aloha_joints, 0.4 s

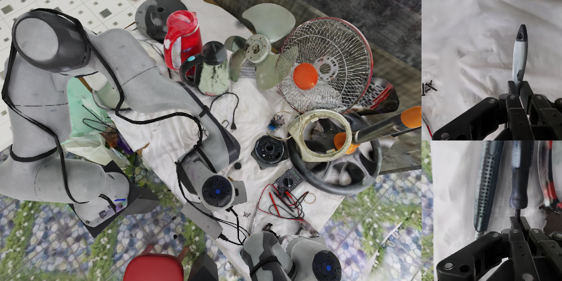R joints 2 0 -8 -168 3 168 -17, 328 -315 28, -1 0 -100, -13 99 0, 6. L joints 41 56 -84 -146 75 122 -106, 275 -46 63, 0 -3 -100, -12 99 -3, 10. Camera 241 -52 875, 21 22 -95, 71 -70 0
[0.718, 0.977, -1.458, -2.543, 1.302, 2.132, -1.856, 0.12, 0.039, 0.001, -0.141, -2.930, 0.044, 2.928, -0.300, 0.06]

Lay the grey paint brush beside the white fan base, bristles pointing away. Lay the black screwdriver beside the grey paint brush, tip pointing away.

[0.738, 0.948, -1.488, -2.560, 1.254, 2.115, -1.820, 0.00, 0.014, -0.159, -0.138, -2.956, -0.040, 2.801, -0.230, 0.00]
